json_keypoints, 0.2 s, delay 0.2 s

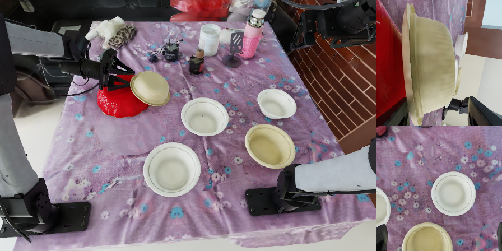R 277 -350 308, 49 2 -87, 2 -100 -1, 98. L 407 125 95, 1 -93 -36, 5 -36 93, 52. Camera -101 -13 561, 55 -8 -83, -8 -100 5
{"right": {"points": [218.7, -352.0, 412.5, 275.9, -291.2, 308.1, 278.4, -409.3, 307.4]}, "left": {"points": [405.6, 236.3, 138.5, 409.1, 111.5, 128.4, 405.2, 137.5, 61.6]}}

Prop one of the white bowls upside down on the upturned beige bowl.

{"right": {"points": [218.6, -352.0, 412.6, 275.9, -291.1, 308.2, 278.4, -409.3, 307.5]}, "left": {"points": [381.5, 234.0, 180.0, 384.6, 101.6, 179.1, 376.7, 149.5, 78.1]}}
